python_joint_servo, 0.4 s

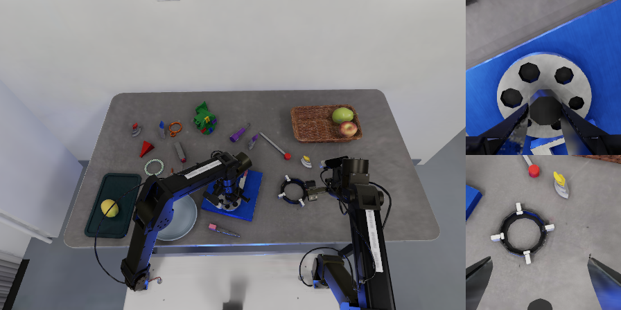R joints -7 54 61 -61 -9 -14, 247 -306 216, 56 9 -83, 17 -99 0, 84. L joints -47 121 98 -65 -2 171, 283 -1 57, 0 -1 -100, 63 78 0, 27. Camera -121 -34 986, 53 2 -85, -1 -100 -3
right.servo_j([-0.124, 0.949, 1.061, -1.058, -0.159, -0.249])
right.gripper.move(0.084)
left.servo_j([-0.820, 2.117, 1.709, -1.127, -0.033, 2.987])
left.gripper.move(0.027)

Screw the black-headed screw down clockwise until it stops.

right.gripper.move(0.085)
left.gripper.move(0.042)
